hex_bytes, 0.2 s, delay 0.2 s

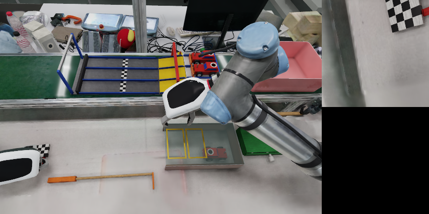R 96 597 300, 13 95 -27, -99 14 2, 72, tips -18 96 200, -15 181 200, -17 126 121, -38 126 106, -58 118 91. L -484 774 191, -21 93 30, 97 15 22, 27, tips 8 114 193, 5 156 194, 8 123 121, 30 123 107, 51 116 93. Camera 823, 4 85 52, 100 -5 0

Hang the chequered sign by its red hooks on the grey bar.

80080080080080080025780080080080080080080080080080080080080080080079C834906800800800BF2800800800800800800800800800800800800800800800
